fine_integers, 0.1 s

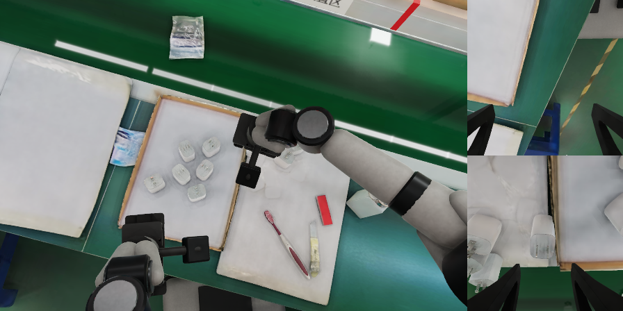R 523 -61 109, 15 -8 -99, 39 92 -2, 47. L 302 179 148, 0 0 -100, -100 1 0, 89. Camera 304 88 796, 26 -13 -96, -10 -99 11
52308,-6138,10863,5834,29222,-758,4670,30163,17873,14827,22031,-22363,-28,8903

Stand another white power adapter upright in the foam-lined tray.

52650,-6495,10687,6209,29175,-672,4676,30163,17873,14827,22031,-22363,-28,8903
